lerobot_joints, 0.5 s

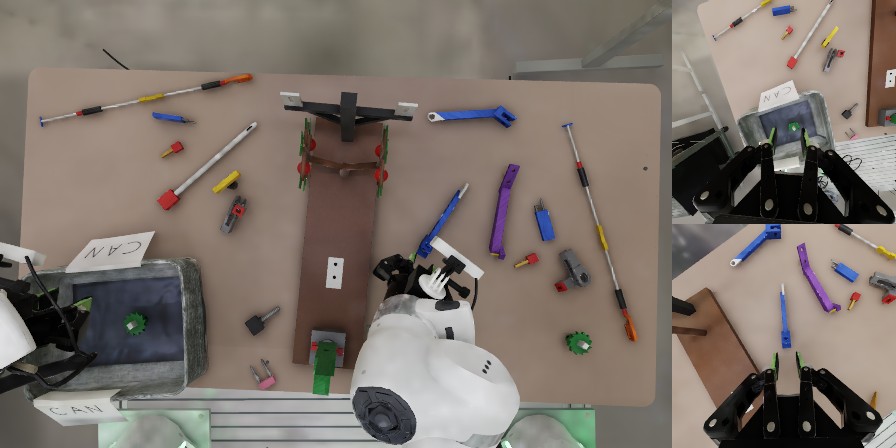R joints 34 -8 12 -142 -36 133 106, 399 -133 82, 38 -26 -89, -56 -83 1, 34. L joints -2 -43 -2 -146 -3 113 16, 366 370 241, 17 -5 -98, -28 -96 0, 42. Camera 455 -8 852, 2 2 -100, -1 -100 -2
{"right_j1.pos": 33.6, "right_j2.pos": -8.1, "right_j3.pos": 11.5, "right_j4.pos": -141.6, "right_j5.pos": -36.2, "right_j6.pos": 133.3, "right_j7.pos": 106.5, "right_grip.pos": 39, "left_j1.pos": -1.9, "left_j2.pos": -43.1, "left_j3.pos": -1.6, "left_j4.pos": -146.1, "left_j5.pos": -3.1, "left_j6.pos": 112.6, "left_j7.pos": 15.6, "left_grip.pos": 48}

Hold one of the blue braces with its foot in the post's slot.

{"right_j1.pos": 32.6, "right_j2.pos": -6.9, "right_j3.pos": 11.7, "right_j4.pos": -141.9, "right_j5.pos": -38.5, "right_j6.pos": 134.7, "right_j7.pos": 108.2, "right_grip.pos": 39, "left_j1.pos": -1.9, "left_j2.pos": -43.0, "left_j3.pos": -1.4, "left_j4.pos": -146.1, "left_j5.pos": -3.0, "left_j6.pos": 112.8, "left_j7.pos": 15.4, "left_grip.pos": 48}
